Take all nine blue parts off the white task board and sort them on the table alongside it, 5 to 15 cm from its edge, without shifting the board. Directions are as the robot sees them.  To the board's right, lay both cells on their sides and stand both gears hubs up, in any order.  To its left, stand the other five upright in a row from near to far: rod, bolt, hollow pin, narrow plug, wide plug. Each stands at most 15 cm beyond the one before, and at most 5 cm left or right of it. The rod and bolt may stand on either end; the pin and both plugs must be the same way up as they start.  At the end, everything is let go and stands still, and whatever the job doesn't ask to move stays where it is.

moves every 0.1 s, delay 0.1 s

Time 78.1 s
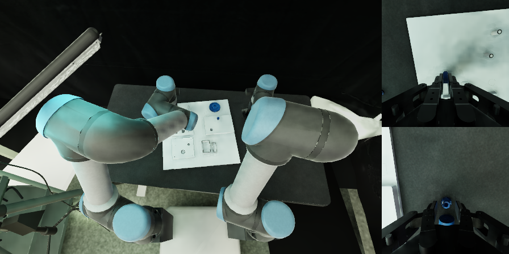C563 R576744386500600500600500509040 L470745385500600499600500501009

R500494500 L500492501501500500491
R500488500 L500489500500500500491
R500484501 L501486501
R501481501 L501483502
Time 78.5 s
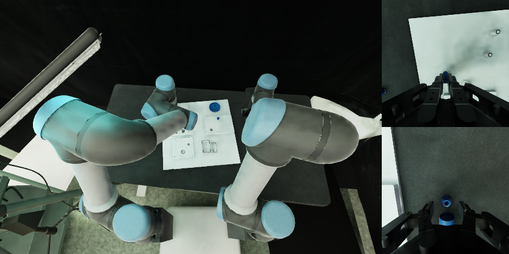C563 R576742385500600499600500509046 L469742385500600499600500501009

R501480502 L501481502
R501480502 L501480502
R501480502 L501480502
R501486501 L501486502
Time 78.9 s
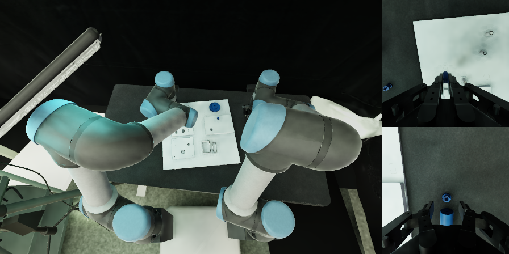C563 R576737385500600499600500509046 L469737385500600499600500501009

R501491502 L501492502
R501496502 L501496502
R501496502 L501496502
R501497501 L501497501
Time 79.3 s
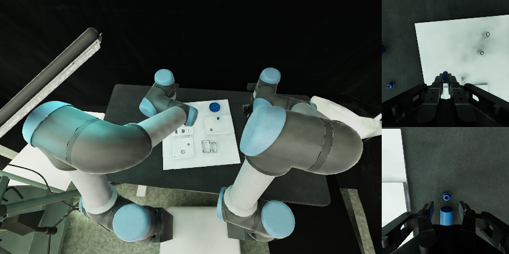C563 R576735385500600499600500509046 L469735385500600499600500501009

R501497501
R501498501
hold
hold
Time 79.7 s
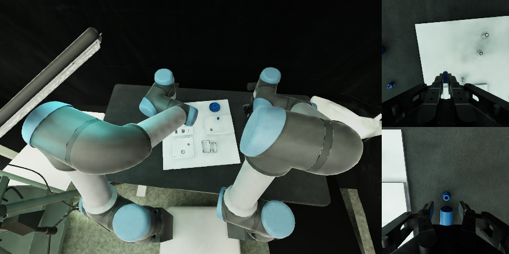C563 R576734386500600499600500509046 L470734385500600500600500501009

hold
L477502503
L425506505
L377510501
L383511494
L436508492
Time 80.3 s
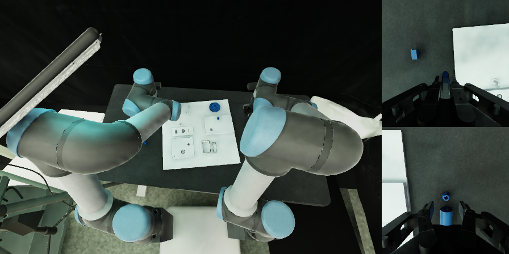C563 R576734386500600499600500509046 L442736387500600500600500501008

L482505495
L499504497
L499504497
L499503497
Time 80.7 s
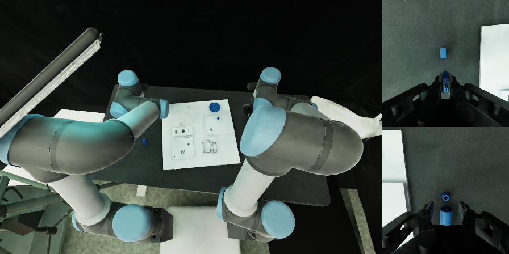C563 R576734386500600499600500509046 L432736386500600500600500501008

L499502498
hold
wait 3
R488500507
R457501525
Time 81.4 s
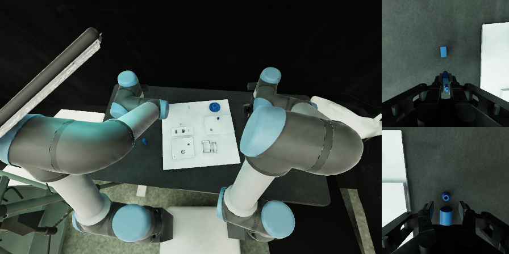C563 R576734386500600500600500509046 L432737385500600500600500501008

R415504543
R382509548
R377511537
R406511520
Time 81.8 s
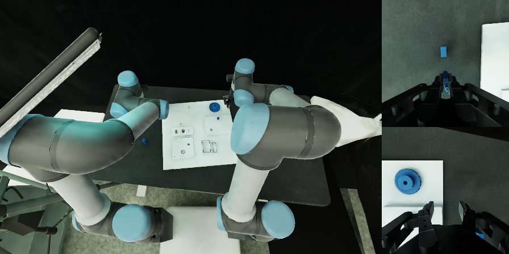C563 R546734401500600500600500509046 L432737385500600500600500501008

R452508506
R485506499
R498505498
R498505498
